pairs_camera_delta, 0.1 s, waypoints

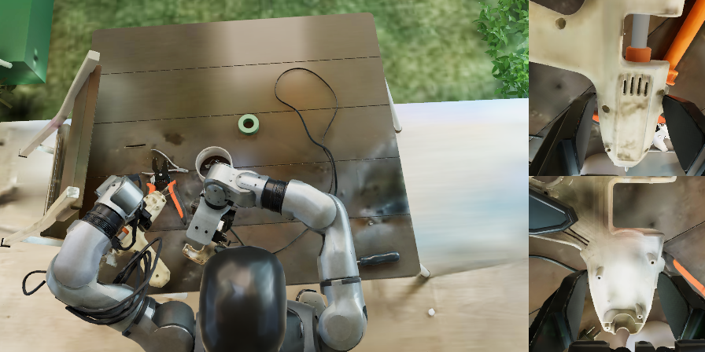R -116 104 907, -21 55 80, -91 -41 4, 54. L -277 93 907, -7 36 93, -77 -61 18, 52. Camera 976, -1 -31 -95

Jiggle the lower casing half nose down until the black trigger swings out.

R: position x=-1 y=-10 z=-18 rotation rx=-9.1 ry=-4.9 rz=+7.1 grip=-41 | L: position x=-1 y=+1 z=+0 rotation rx=+0.1 ry=-0.1 rz=-0.1 grip=-40
